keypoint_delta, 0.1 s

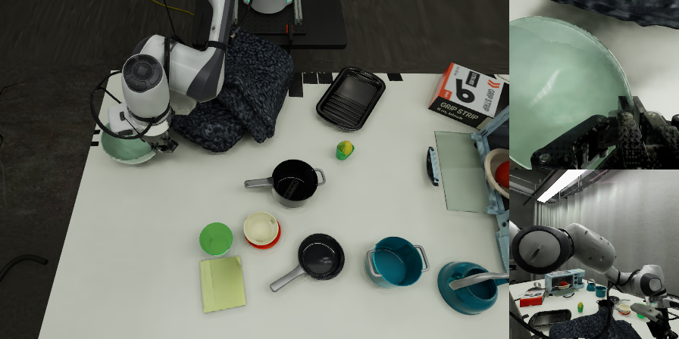R -264 776 457, -21 97 11, 86 24 -45, 7. Camera 840, 1 89 45, 100 -1 0

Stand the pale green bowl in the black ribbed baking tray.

R500500500506501498494498504
